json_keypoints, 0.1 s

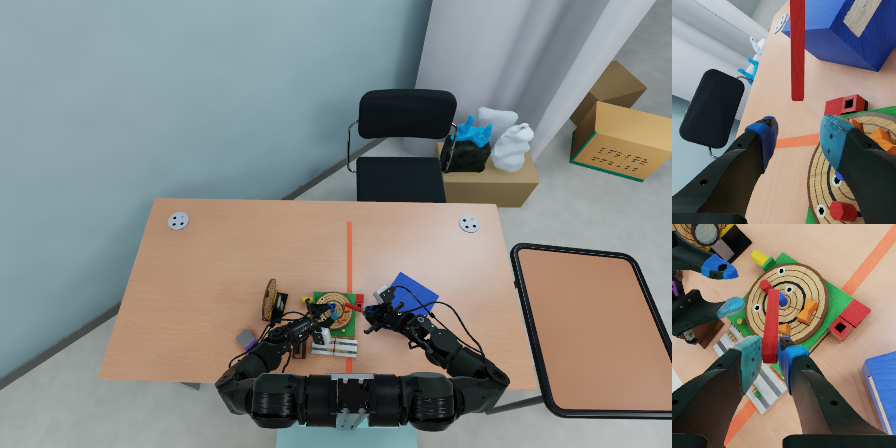R 277 -56 180, 44 67 -60, 62 -71 -34, 9. L 291 42 137, 53 -83 -18, -58 -20 -79, 26. Camera -84 30 1320, 51 1 -86, 1 -100 0
{"right": {"points": [224.0, -136.1, 252.1, 267.7, -45.8, 184.7, 285.5, -66.3, 175.0]}, "left": {"points": [226.8, 141.6, 158.8, 277.3, 37.8, 118.8, 303.8, 46.9, 154.9]}}

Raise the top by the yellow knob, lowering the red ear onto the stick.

{"right": {"points": [217.9, -135.7, 252.8, 266.7, -52.5, 180.6, 278.4, -67.4, 174.1]}, "left": {"points": [230.6, 185.4, 170.7, 285.7, 92.2, 111.7, 319.0, 100.7, 156.3]}}
